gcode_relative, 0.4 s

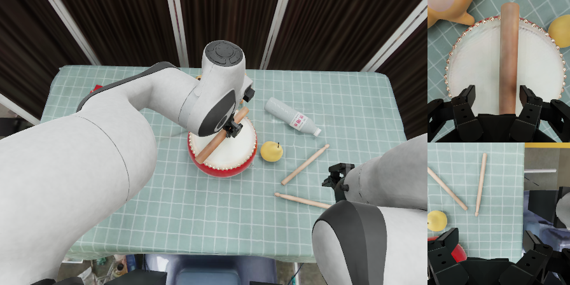R 328 -252 306, -3 -1 -100, -100 1 3, 85. L 554 2 176, 1 0 -100, -58 -81 0, 62. Camera 248 -5 844, 35 3 -93, 9 -100 0

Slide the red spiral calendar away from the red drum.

T2 G91 G1 X36.8 Y105.6 Z-7.8 A0.2 B-0.1 C1.3 S85.0
